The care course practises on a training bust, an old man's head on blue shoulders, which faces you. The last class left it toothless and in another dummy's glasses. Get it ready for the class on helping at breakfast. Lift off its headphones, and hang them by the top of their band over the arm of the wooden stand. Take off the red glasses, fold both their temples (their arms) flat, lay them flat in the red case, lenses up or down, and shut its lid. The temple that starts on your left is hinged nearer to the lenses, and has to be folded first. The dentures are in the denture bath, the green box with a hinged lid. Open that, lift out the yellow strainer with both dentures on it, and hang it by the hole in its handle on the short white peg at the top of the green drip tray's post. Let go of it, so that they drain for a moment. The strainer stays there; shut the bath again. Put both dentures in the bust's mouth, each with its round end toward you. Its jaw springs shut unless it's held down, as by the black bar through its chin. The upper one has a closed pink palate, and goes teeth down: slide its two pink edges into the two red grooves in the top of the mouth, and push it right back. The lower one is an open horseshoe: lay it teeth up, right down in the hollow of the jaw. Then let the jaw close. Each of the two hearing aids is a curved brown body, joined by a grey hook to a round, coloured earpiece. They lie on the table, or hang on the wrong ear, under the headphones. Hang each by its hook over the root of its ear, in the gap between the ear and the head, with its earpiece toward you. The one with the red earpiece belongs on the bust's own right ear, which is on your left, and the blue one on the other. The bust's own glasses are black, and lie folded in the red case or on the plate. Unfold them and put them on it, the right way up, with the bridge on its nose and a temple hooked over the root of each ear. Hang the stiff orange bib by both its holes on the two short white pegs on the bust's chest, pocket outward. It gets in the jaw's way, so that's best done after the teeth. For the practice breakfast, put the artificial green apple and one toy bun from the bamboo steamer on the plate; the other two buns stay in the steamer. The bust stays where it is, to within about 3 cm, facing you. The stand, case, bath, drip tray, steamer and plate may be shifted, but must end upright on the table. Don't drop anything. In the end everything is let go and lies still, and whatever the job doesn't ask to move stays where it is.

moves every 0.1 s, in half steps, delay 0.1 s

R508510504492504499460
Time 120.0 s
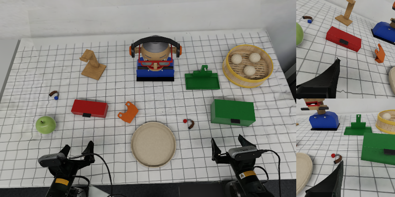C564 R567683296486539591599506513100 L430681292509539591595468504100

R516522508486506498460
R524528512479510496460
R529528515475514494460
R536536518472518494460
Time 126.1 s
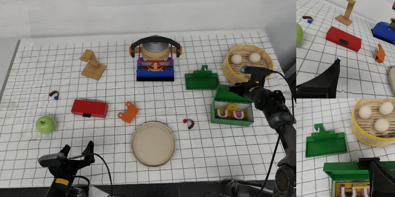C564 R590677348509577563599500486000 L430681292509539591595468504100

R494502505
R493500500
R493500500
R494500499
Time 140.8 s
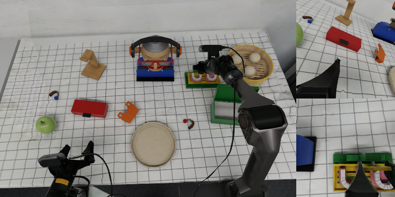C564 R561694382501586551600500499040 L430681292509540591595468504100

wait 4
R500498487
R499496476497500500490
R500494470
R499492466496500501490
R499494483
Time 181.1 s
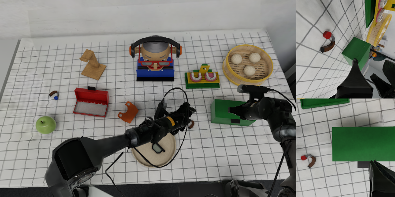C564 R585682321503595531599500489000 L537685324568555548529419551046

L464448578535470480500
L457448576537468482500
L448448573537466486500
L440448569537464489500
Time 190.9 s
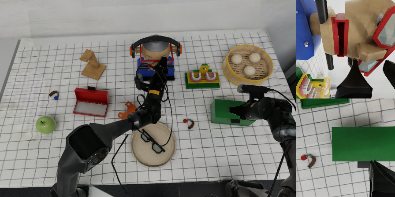C564 R585682321503595531599500489000 L510661369526501597500400501048

L513488487
L514488489
L513490490
L506490475
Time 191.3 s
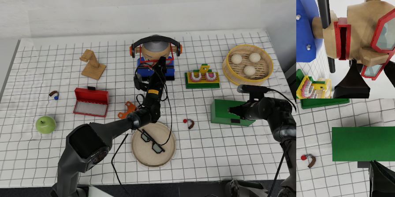C564 R585682321503595531599500489000 L509661369525501597500400501049

L499492463
L501492462
L502486463
L503484468504504495500
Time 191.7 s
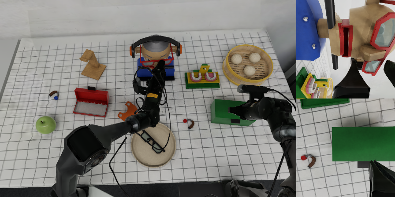C564 R585682321503595531599500489000 L508663366524502597501400501049

L502486470504504495500
L504486472
L505486474
L509486478
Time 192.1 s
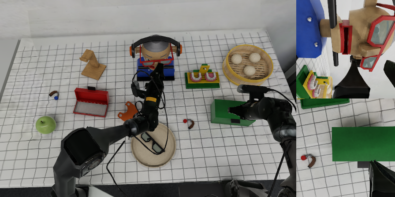C564 R585682321503595531599500489000 L507662363524502597500400502049

L509486478
L507486477
L507486480
L506486485
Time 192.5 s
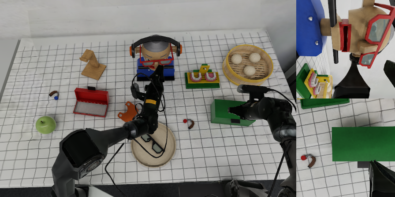C564 R585682321503595531599500489000 L507662360524501597500400501049

L507486490
L507488490
L508488491
L508488491
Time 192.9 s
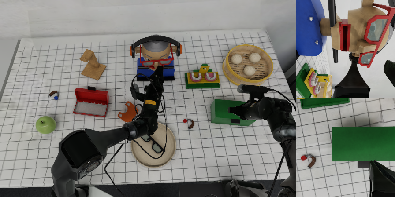C564 R585682321503595531599500489000 L507662359524501597500400501049

L508490491
L506492495
L503496498
hold
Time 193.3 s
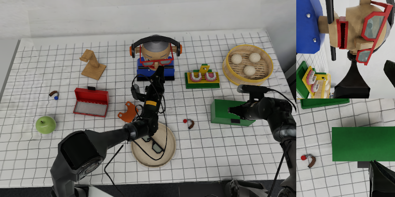C564 R585682321503595531599500489000 L507661358525500597499400500049

hold
L515498516498488501500
L523498530498480501500
L524500527500480503500
L513508530498486504500
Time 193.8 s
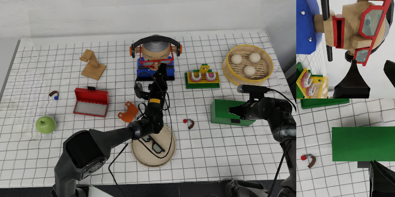C564 R585682321503595531599500489000 L510659361520499598498400499049

L506510531498492504500
L503510533
L502510532
L499514526
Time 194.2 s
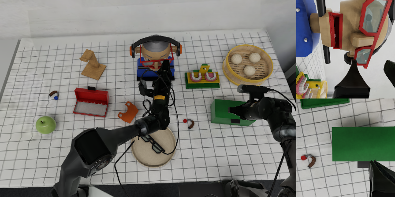C564 R585682321503595531599500489000 L512658364516498599499400498049

L500514523
L501514524
L502514526
L504514528
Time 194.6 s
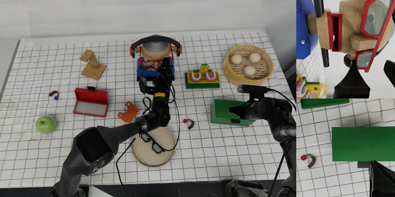C564 R585682321503595531599500489000 L512658367515498599499400498049

L501514522
L501516517
L500514513
L499514511
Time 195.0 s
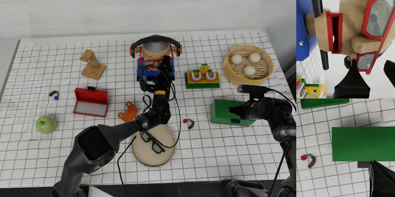C564 R585682321503595531599500489000 L513658368515498599499400498049

L500514510
L500514510
L499512508
L498508504
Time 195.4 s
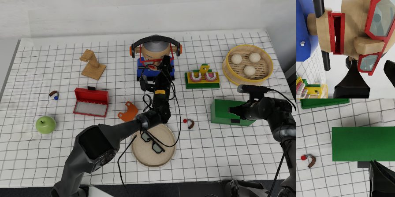C564 R585682321503595531599500489000 L513660369516499599500400499049

L498504501
hold
L500500500500500500494
L500500500500500500494
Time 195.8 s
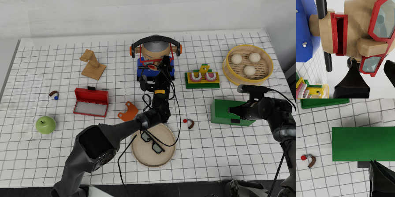C564 R585682321503595531599500489000 L513660370515500599500400500048

L500500500500500500488
L500500500500500500488
L500500500500500500488
L500500500500500500488
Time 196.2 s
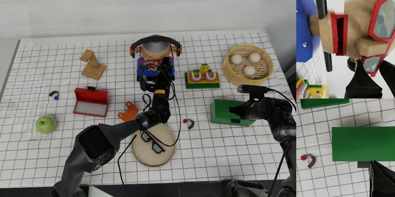C564 R585682321503595531599500489000 L513660370515500599500400500033

L500498500500500500488
L500500500500500500494
L500500500500500500494
L500498500500500500494
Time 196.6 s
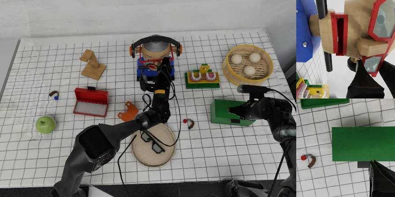C564 R585682321503595531599500489000 L513660370515500599500400500031

L500498500500500500504
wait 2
L500488500
L500476500
L498470497
L498464494
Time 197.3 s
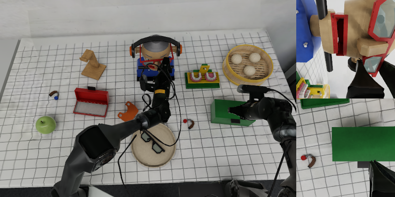C564 R585682321503595531599500489000 L513660370515501599501400501031

L499466476
L498476458
L498484438
L500490424
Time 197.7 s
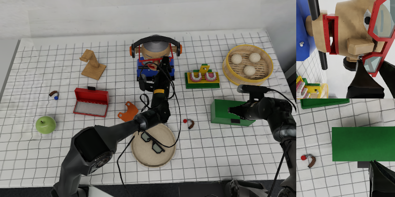C564 R585682321503595531599500489000 L512657367516502599501400501031

L496486420
L492482423
L491478436504498495500
L491478446504498495500
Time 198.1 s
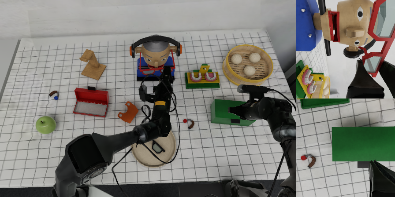C564 R585682321503595531599500489000 L513656355516502599502400502031

L493480455
L494482459
L493482465
L494484469
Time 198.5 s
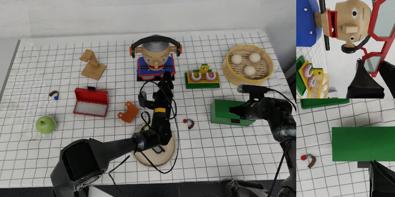C564 R585682321503595531599500489000 L512654349516501599500400501031

L495486474
L493486475
L493486475
L495486476
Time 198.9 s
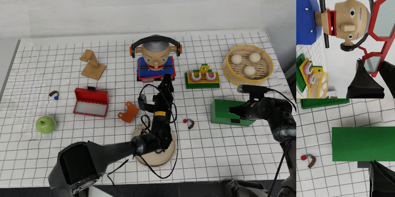C564 R585682321503595531599500489000 L512653345516501599499400501031

L495488481
L495490486
L495492491
L495492491
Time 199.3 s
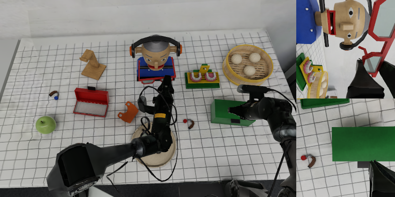C564 R585682321503595531599500489000 L512653344516501599499400501031

L495492491
L495494494
L498496497
hold
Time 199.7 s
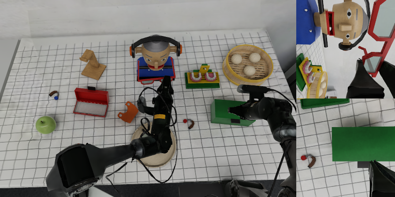C564 R585682321503595531599500489000 L512652343515500599500400500031

hold
hold
L474496489498502501500
L449492479498506501500
L432488474497508500500
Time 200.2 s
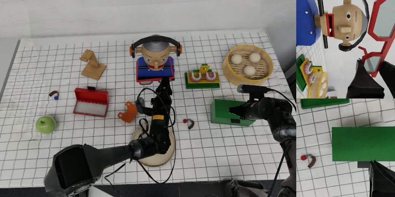C564 R585682321503595531599500489000 L510652342515500599500400500031

L428488475499510498500
L429490476497510500500
L429492476497510500500
L439496473497512500500
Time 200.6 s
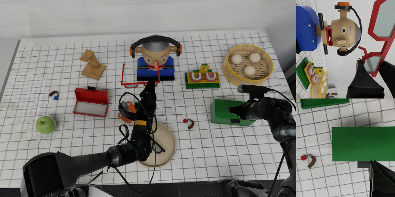C564 R585682321503595531599500489000 L498649337519500598501400500031

L446502473497514500500
L462508471496518501500
L471514469493520500500
L486522468493522500500
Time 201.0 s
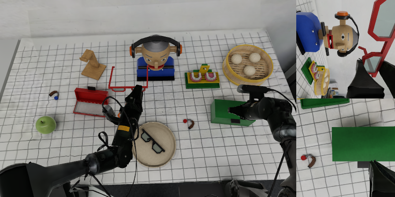C564 R585682321503595531599500489000 L487647331526502596501400501031

L496528465493524500500
L510538464492526503500
L521542461492528503500
L534550462491532502500
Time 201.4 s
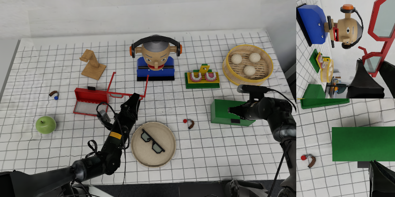C564 R585682321503595531599500489000 L486652324538505592502400504031

L544554459491534502500
L552556460491534502500
L558560463490534503500
L561558468490530503500
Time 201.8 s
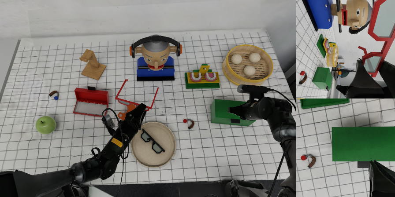C564 R585682321503595531599500489000 L491658318552507585503400506031

L563554474492528503500
L565548480492524503500
L571542484494524502500
R473496514499498506500 L567530492496518498500
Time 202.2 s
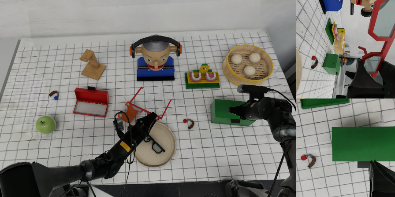C564 R585682321503595531599500489000 L501668313566514574508401511031

R445490527500496513500 L563522497498514497500
R424486536499494518500 L558516501498512497500
R417488536497494520500 L558514503499510498500
R414488536496494521500 L559514508499508498500
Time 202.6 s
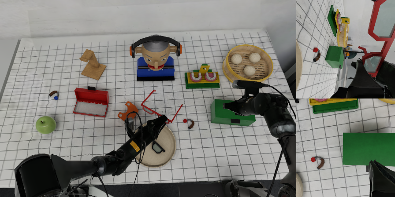C564 R578680325498595532600505492000 L511672312572515568509401512031

R416488535496494521500 L559516508499508498500
R414488533496494521500 L559514511496506498500
R413488534496494521500 L561514511496506498500
R413488534494494522500 L563514513497506500500
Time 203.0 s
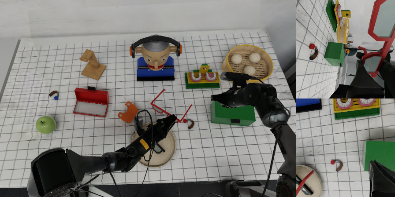C564 R565677332487594532599515496000 L519674314574514565509401511031

R413488534494492522500 L563518513496506501500
R414488533494492522500 L561520511496506501500
R414488533495492519500 L561522511497506502500
R414488533495494519500 L560522512497506502500
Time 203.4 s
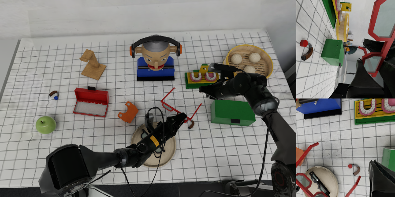C564 R553674338477592531597524499000 L528675316576514564509401511031

R413488534495494519500 L561520511497506502500
R414488533496492521500 L560520509497506502500
R418488531496492521500 L542516506497504502500
R424488526496492518500 L522514503
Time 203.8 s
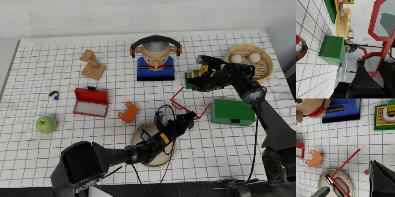C564 R540671344467590529594534502000 L537678318578514561509401512031

R433490521495494514500 L511510501
R442494517494494512500 L507510502
R454498513496496511500 L507508502
R466508506495496509500 L507508502
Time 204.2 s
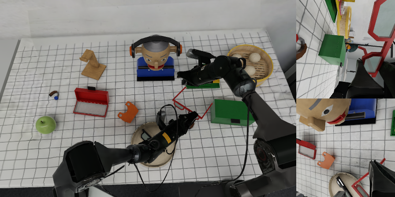C564 R529669350458587528591542505000 L539678318578515561509401512031

R473516501495498506500 L506506501
R477520500496498505500 L503504500
R481520502
R481522502
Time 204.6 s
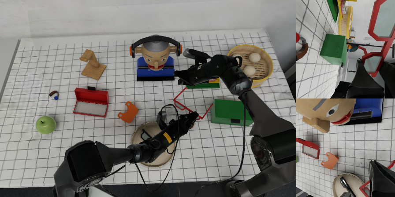C564 R526670350456586526589545505000 L540679318578516560510401513031

R481526502
R482526499500496503500
R486520501
R489516499
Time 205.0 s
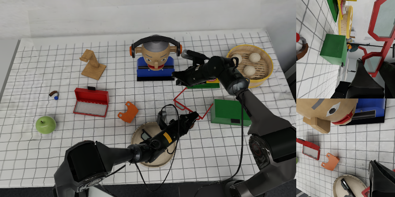C564 R524672351455585526589545505000 L540679318578516560510401513031

R492512499
R493512498
R493512498
R493512498
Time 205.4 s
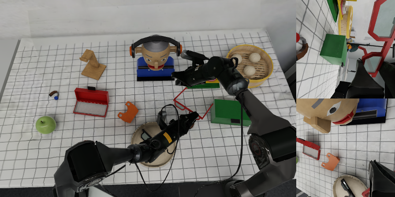C564 R524673351454585526589546506000 L540679318578516560510401513031

R493510498
R496506498
hold
hold
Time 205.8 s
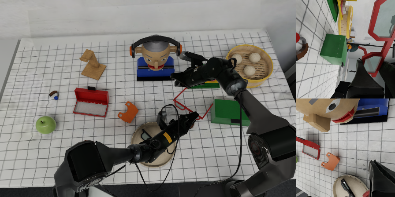C564 R523674351454585525588546506000 L540679318578516560510401513031

hold
R493520498499498498500
R488542494
R499546488499496498500
R512540486
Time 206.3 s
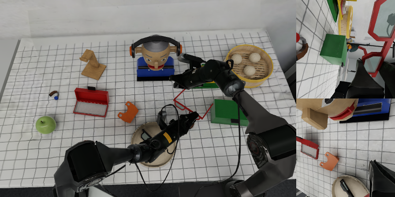C564 R522677350454585525589546507000 L540679318578516560510401513031

R528520481
R545506480
R551494471
R549488465 L500494500
